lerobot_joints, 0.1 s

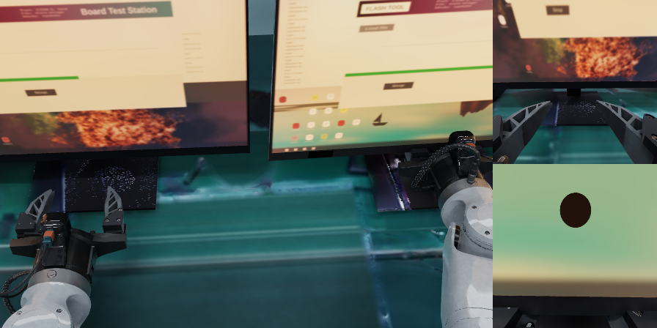R joints -56 -86 117 -44 -16 -2 20, 694 -334 48, 97 1 -24, 1 -100 0, 50. L joints 88 -86 -88 -89 -3 11 1, 585 209 80, 98 -1 -20, -1 -100 0, 78. Camera 88 -1 803, 60 -4 -80, -6 -100 0
{"right_j1.pos": -56.1, "right_j2.pos": -85.7, "right_j3.pos": 116.5, "right_j4.pos": -43.7, "right_j5.pos": -15.5, "right_j6.pos": -2.0, "right_j7.pos": 20.3, "right_grip.pos": 63, "left_j1.pos": 87.8, "left_j2.pos": -86.3, "left_j3.pos": -87.7, "left_j4.pos": -88.7, "left_j5.pos": -3.1, "left_j6.pos": 10.8, "left_j7.pos": 1.0, "left_grip.pos": 99}

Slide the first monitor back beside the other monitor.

{"right_j1.pos": -55.5, "right_j2.pos": -85.6, "right_j3.pos": 116.6, "right_j4.pos": -44.4, "right_j5.pos": -15.1, "right_j6.pos": -2.8, "right_j7.pos": 21.0, "right_grip.pos": 55, "left_j1.pos": 88.0, "left_j2.pos": -86.3, "left_j3.pos": -87.8, "left_j4.pos": -88.6, "left_j5.pos": -3.3, "left_j6.pos": 10.9, "left_j7.pos": 0.9, "left_grip.pos": 100}
